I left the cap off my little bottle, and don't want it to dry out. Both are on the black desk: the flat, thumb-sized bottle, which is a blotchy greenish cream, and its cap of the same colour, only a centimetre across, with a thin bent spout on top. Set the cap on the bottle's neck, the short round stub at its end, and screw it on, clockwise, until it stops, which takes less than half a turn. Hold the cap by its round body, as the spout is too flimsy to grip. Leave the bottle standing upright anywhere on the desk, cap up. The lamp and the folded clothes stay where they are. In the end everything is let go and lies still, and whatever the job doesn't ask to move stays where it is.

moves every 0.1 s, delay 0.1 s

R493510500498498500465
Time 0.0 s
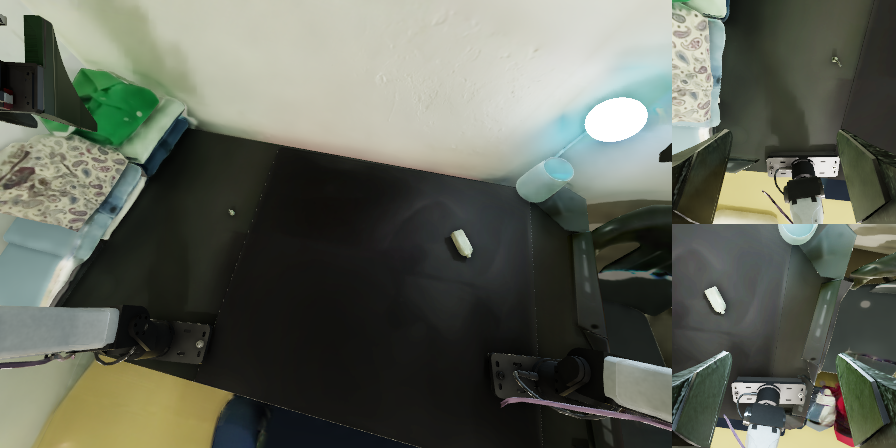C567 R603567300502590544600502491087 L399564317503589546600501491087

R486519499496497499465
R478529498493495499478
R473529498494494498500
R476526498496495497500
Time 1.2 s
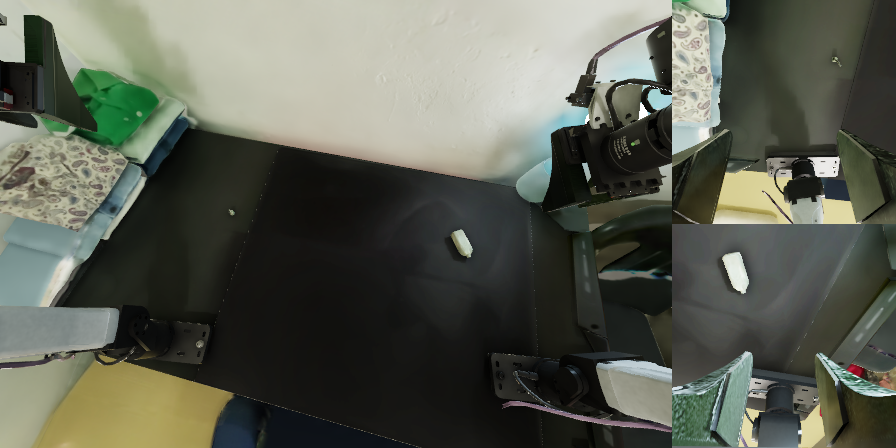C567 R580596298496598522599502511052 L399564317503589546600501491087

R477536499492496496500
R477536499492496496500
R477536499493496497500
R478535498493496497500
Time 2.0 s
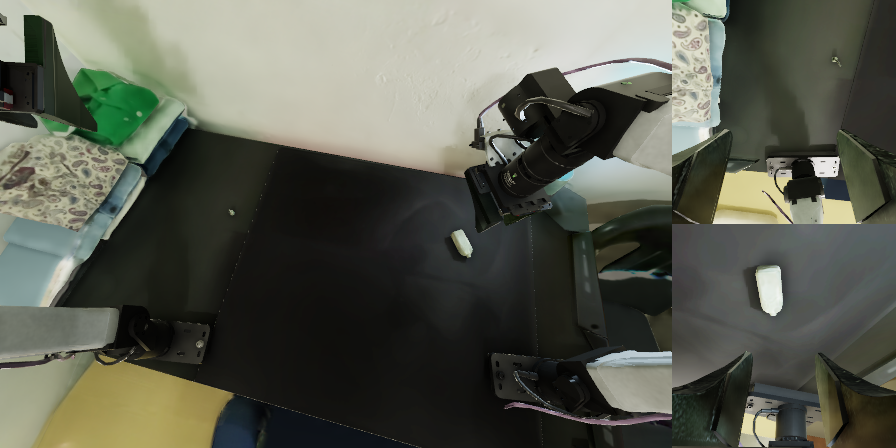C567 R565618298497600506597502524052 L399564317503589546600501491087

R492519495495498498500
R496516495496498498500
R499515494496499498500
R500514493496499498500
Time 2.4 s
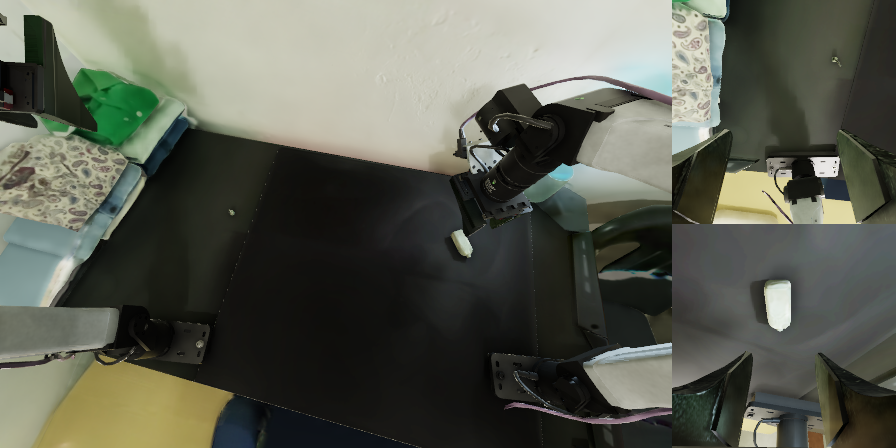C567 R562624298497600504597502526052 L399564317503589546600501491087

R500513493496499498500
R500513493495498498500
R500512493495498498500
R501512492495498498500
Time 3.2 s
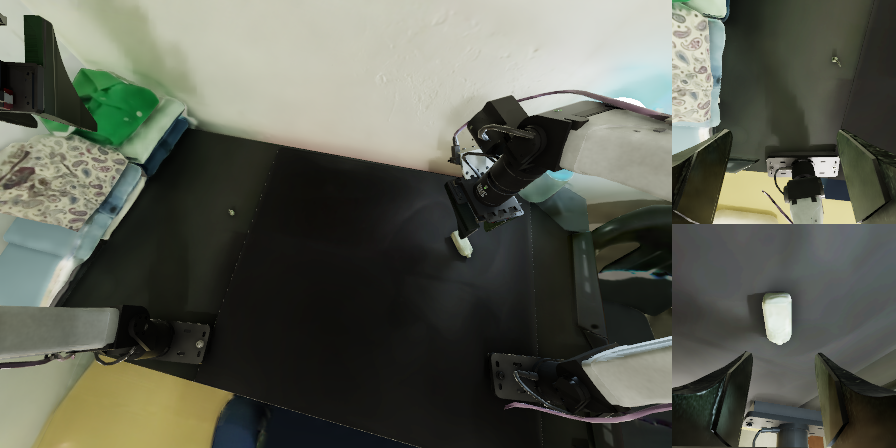C567 R562629298498600502597502526052 L399564317503589546600501491087

R501503491496498498500
R501503491496498498500
R501503491496499498500
R502502492496499499500
R503501493497499499500
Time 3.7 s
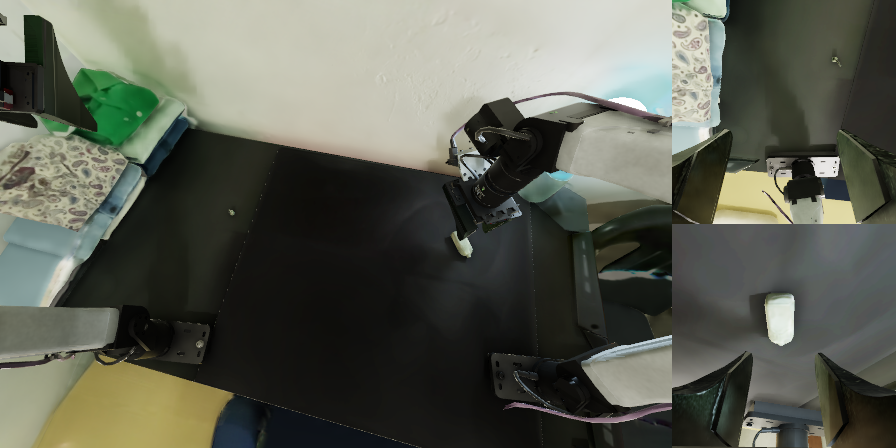C567 R562629298498600501596501527052 L399564317503589546600501491087

R503500494
R502499495
R502499497
R501499498
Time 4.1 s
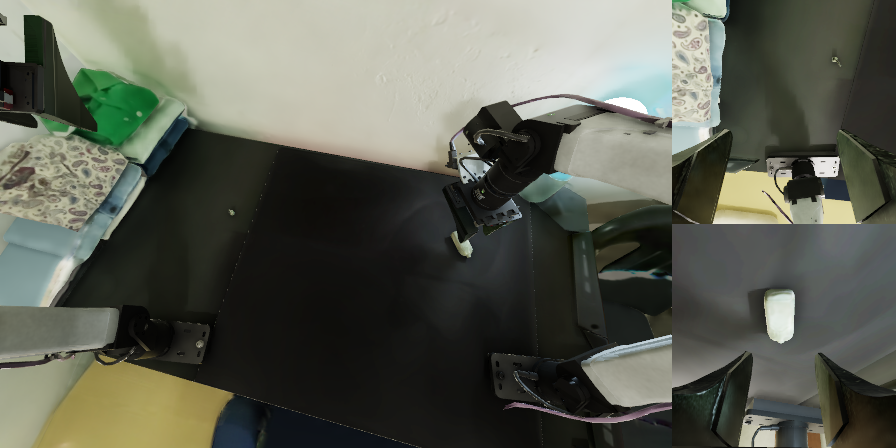C567 R562630297499600499596501527052 L399564317503589546600501491087

hold
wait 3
R499503501
R498508500
R497516500500499500500
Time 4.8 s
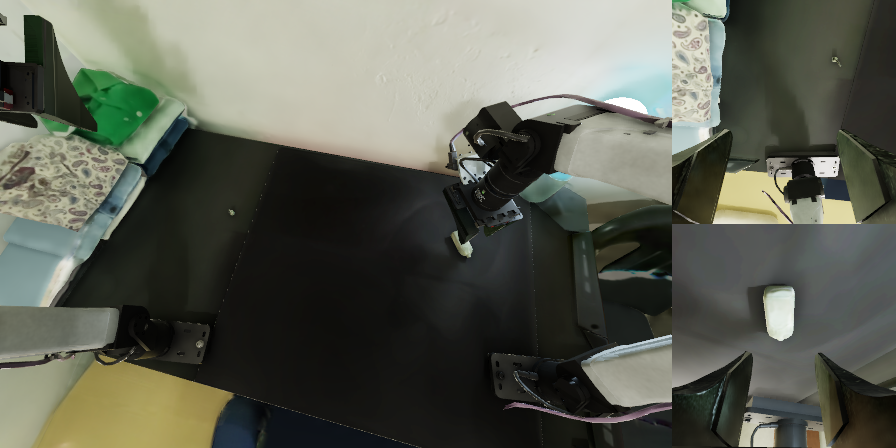C567 R563630296499600498596501528052 L399564317503589546600501491087

R496521502
R495519506503498501500
R494517509504499501500
R494515511505499502500
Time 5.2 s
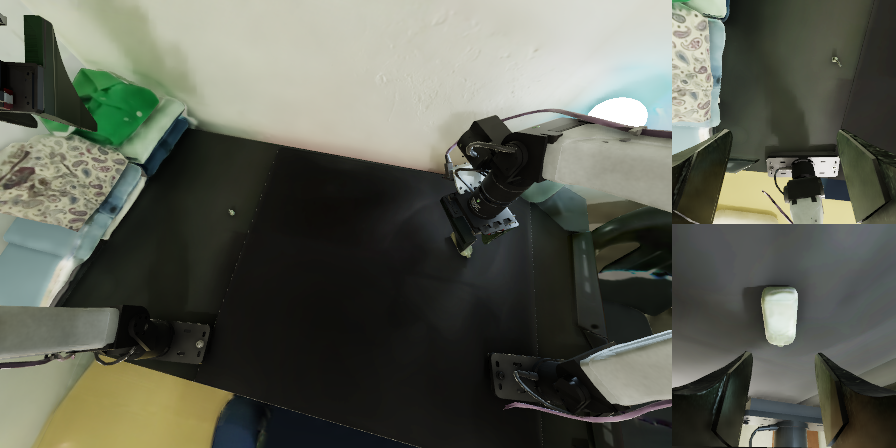C567 R563635293501600494596501529052 L399564317503589546600501491087

R494515512505499502500
R495515510504500502500
R495512510504500502500
R495511510505500502500
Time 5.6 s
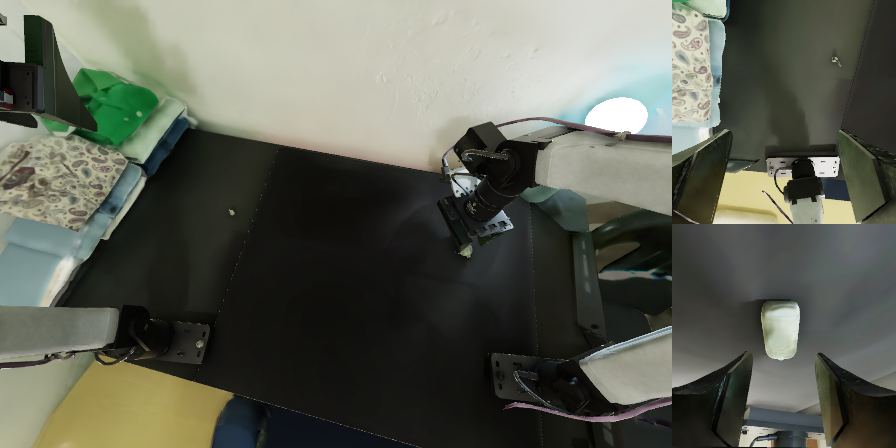C567 R563638293500600495596501529052 L399564317503589546600501491087

R496512509504500501500
R496512509504500501500
R496509509504500501500
R496506509504500501500
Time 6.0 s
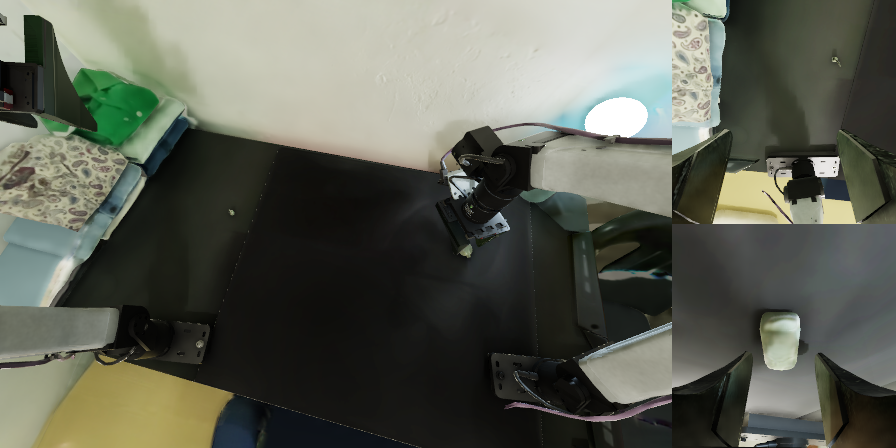C567 R563640294500600495596501529052 L399564317503589546600501491087

R496504509504500501500
R496504509504500501500
R496504509504500501500
R496503507503500501500
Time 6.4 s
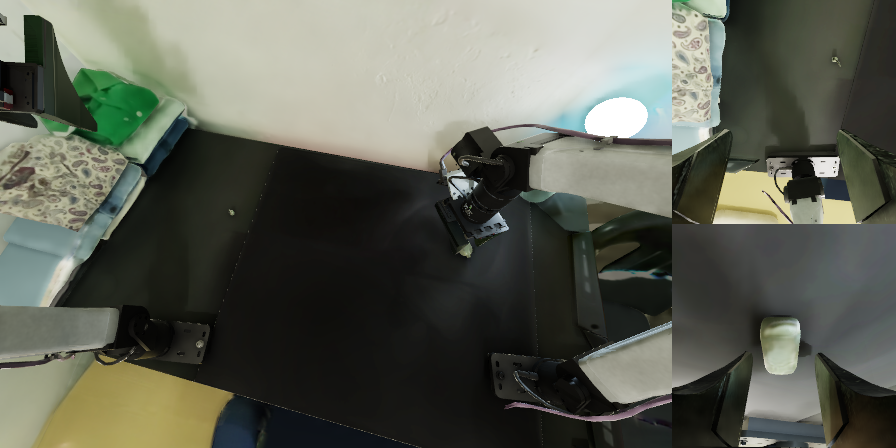C567 R562641294500600497596501529052 L399564317503589546600501491087

R498502504
R499501502
hold
hold
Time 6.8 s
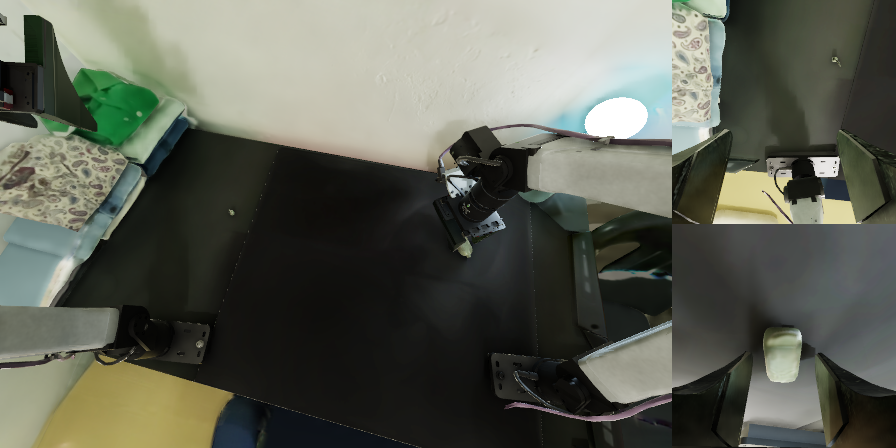C567 R562642296499600499596501529052 L399564317503589546600501491087

hold
hold
R501500499500500500460
R501500499500500500460
R500500500500500500463
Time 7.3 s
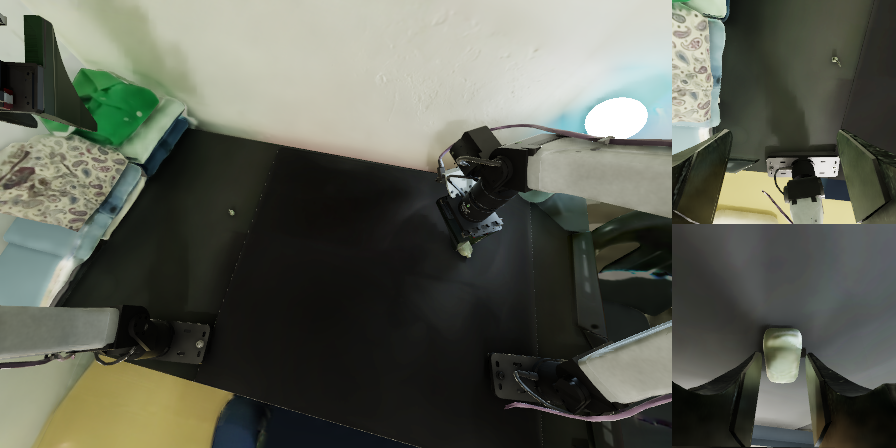C567 R562642296499600499596501529031 L399564317503589546600501491087

R500500500500500500475
R500500500500500500475
R500500500500500500475
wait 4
R500496500
R500492500
R500489500500508500490
R500486500500516500490
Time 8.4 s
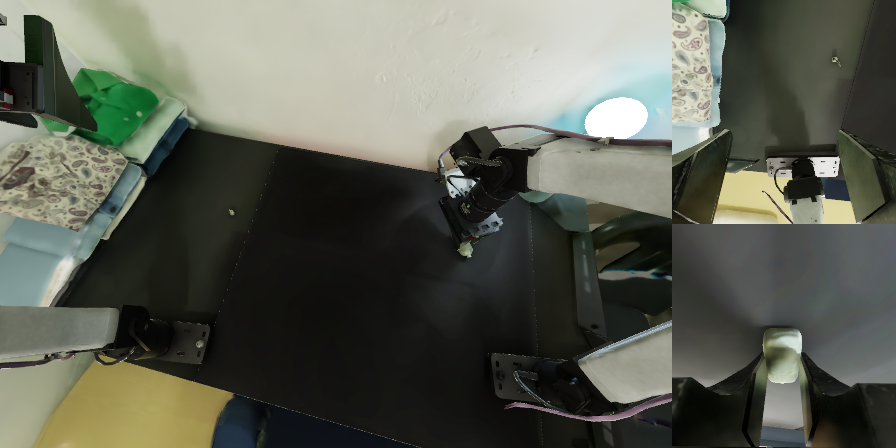C567 R562642296499600499596501529026 L399564317503589546600501491087

R500486500500533500490
R501486501500547500490
R501487502501563500490
R501487502501574500490
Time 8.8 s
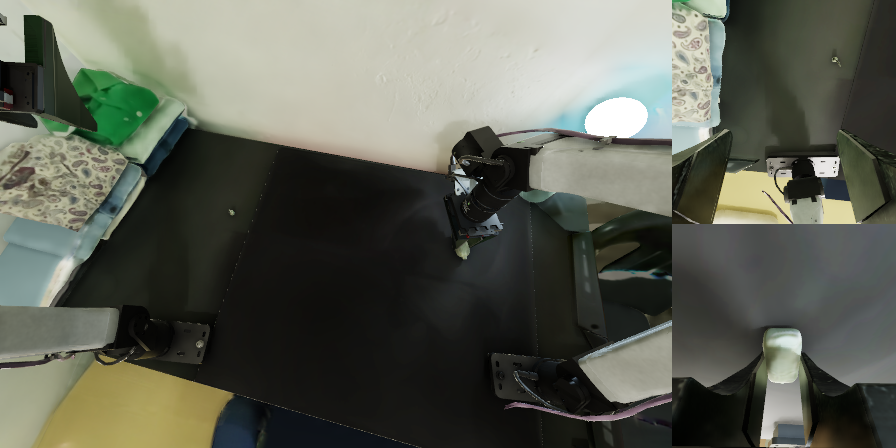C567 R561642296499600498600501502026 L399564317503589546600501491087

R501487500501581500490
R500487501501584500490
R499487503502581500490
R499487505503577500490
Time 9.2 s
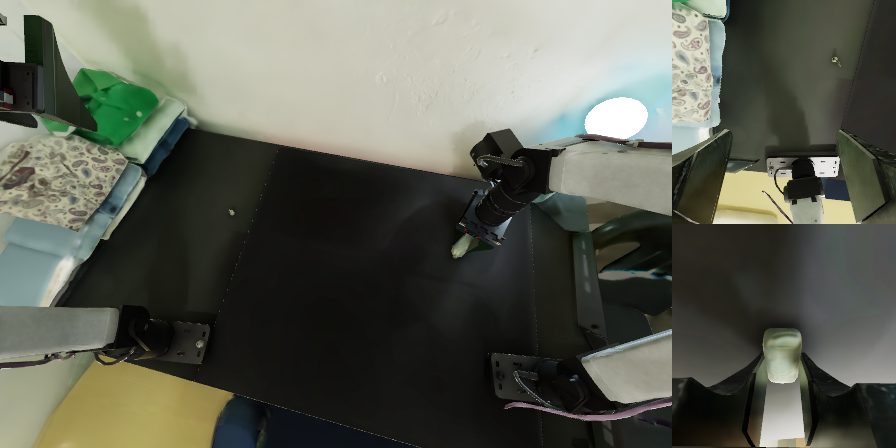C567 R562641296500600497575498434026 L399564317503589546600501491087

R499491506503562500490
R500494509503549500490
R501496510504534500490
R501497510504522501490
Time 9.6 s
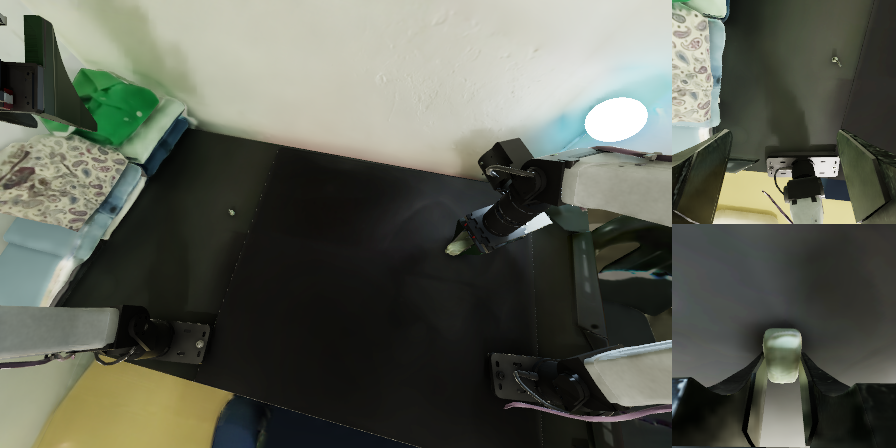C567 R562642295501600496528496404026 L399564317503589546600501491087

R502499509504514501490
R502499509504509501490
R503499509504506501490
R503499508504505501490
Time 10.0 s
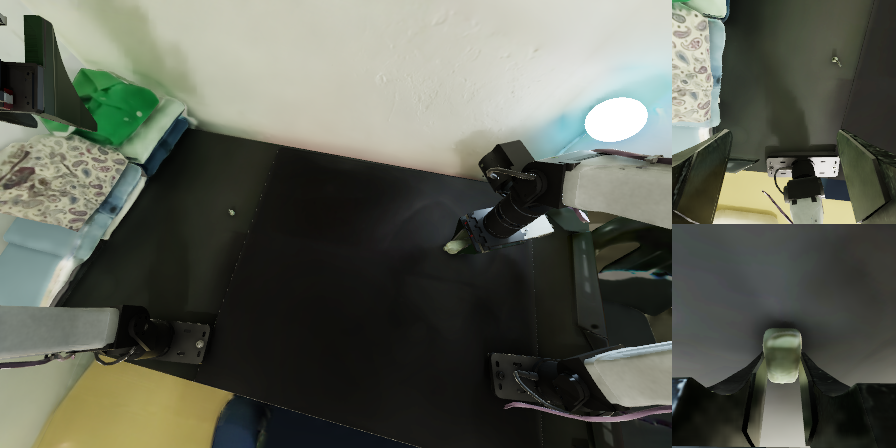C567 R561642296500600496517496402026 L399564317503589546600501491087

R503499508504505500490
R503499507504504500490
R503499507504504500490
R503499507504504500490
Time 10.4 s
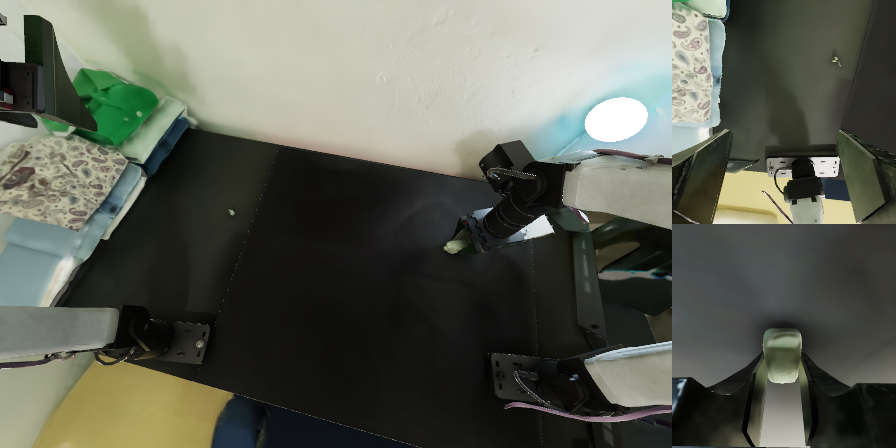C567 R561642296500600496516496401026 L399564317503589546600501491087

R503499507504504500490
R503499507504504500490
R502499505503504500529 L504509500500504498461
R502498503503504500529 L508518500500509496461
R501497502503503500525 L514530500500515493476
R501494501503503500500 L520532501503520491500
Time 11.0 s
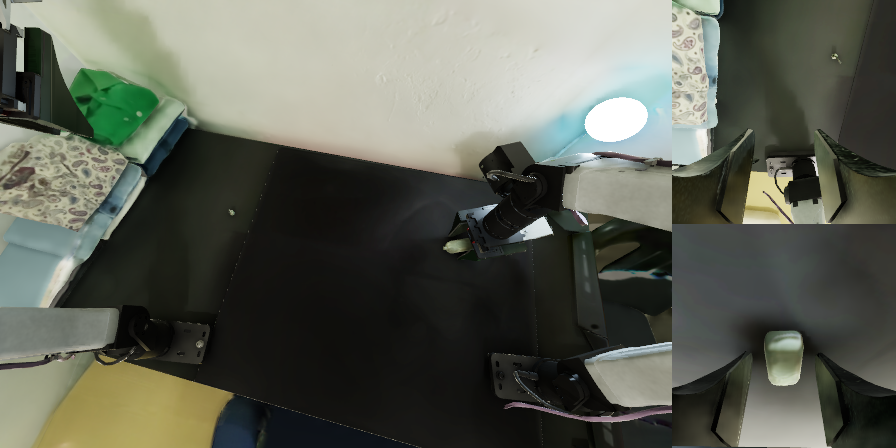C567 R561642296500600497515497401053 L399569317506590543599499487049

R502494502503503500500 L517520503506517492500
R500485502504502493500 L518519505508519490500
R499476501505501486500 L519522506509521489500
R499476501505501487500 L516518503507517490500
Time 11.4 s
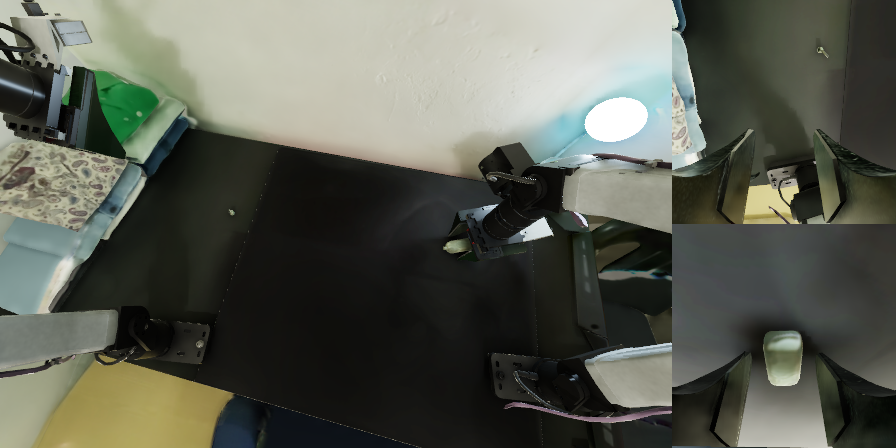C567 R561642296502600498515498401054 L403580317520590539596491472049

R501468503505501484500 L519521504508519489500
R505464503506502481500 L521523506511520488500
R506468503502488483500 L523531503511523486500
R507476500498475488500 L524532504513524484500
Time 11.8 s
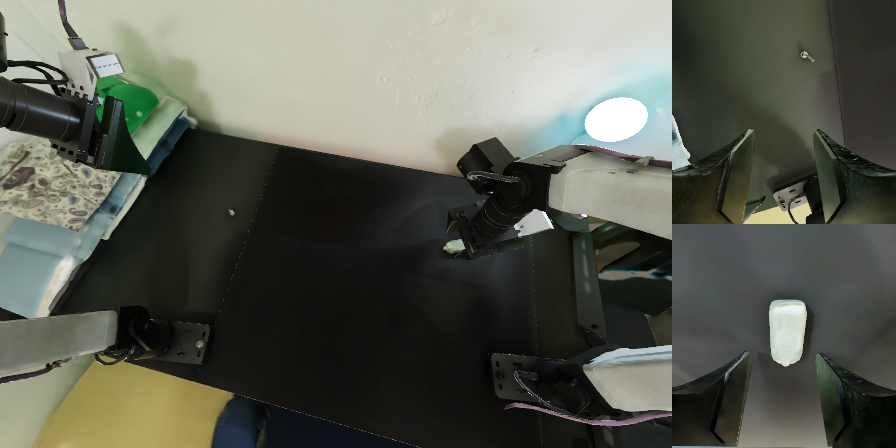C567 R558637297516599502519499402054 L408591317535587536588483457049

R512484498491456491500 L524528507516524483500
R512489496486440492500 L525526507518524483500
R511492497483429492500 L525524507519523482500
R511493497481422492500 L525523507520522482500
